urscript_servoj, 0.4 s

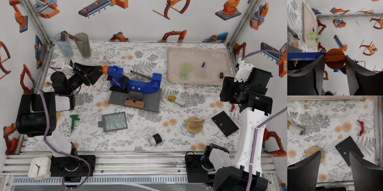R joints -22 55 60 -52 -12 -13, 241 -373 232, 70 -6 -71, -8 -100 1, 54. L joints 5 96 32 65 46 -89, 391 196 200, 76 -65 2, -1 1 100, 38. Camera -172 7 954, 49 -2 -87, -1 -100 2
servoj([-0.3764, 0.9514, 1.0529, -0.9060, -0.2084, -0.2225]) # right
rq_move(111) # right
servoj([0.0849, 1.6809, 0.5614, 1.1300, 0.8111, -1.5577]) # left
rq_move(155) # left

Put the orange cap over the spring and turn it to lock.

rq_move(112) # right
servoj([0.0636, 1.6416, 0.5806, 0.9880, 0.8448, -1.5308]) # left
rq_move(255) # left
